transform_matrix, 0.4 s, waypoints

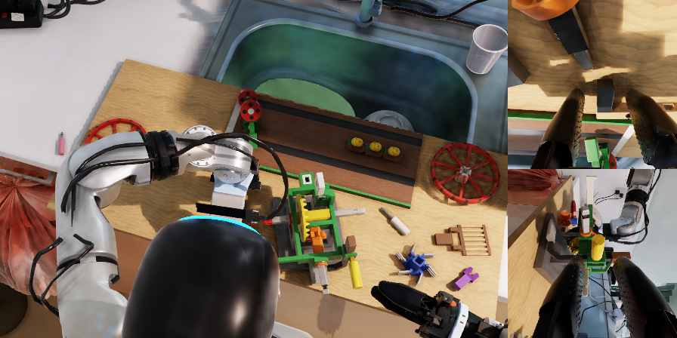R 151 -191 104, 30 96 0, -2 1 100, 27. L 318 45 32, 25 1 -97, 1 100 1, 37. Camera -90 -50 860, 47 8 -88, 16 -99 0
right matrix: -0.955 -0.020 0.296 0.151 0.296 0.008 0.955 -0.191 -0.021 1.000 -0.002 0.104; gripper: 0.027
left matrix: -0.969 0.008 0.248 0.318 0.010 1.000 0.006 0.045 -0.248 0.009 -0.969 0.032; gripper: 0.037

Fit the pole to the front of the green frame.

right matrix: -0.955 -0.020 0.297 0.151 0.297 0.006 0.955 -0.191 -0.021 1.000 0.000 0.103; gripper: 0.028
left matrix: -0.967 0.011 0.253 0.319 0.014 1.000 0.007 0.045 -0.253 0.011 -0.967 0.029; gripper: 0.000
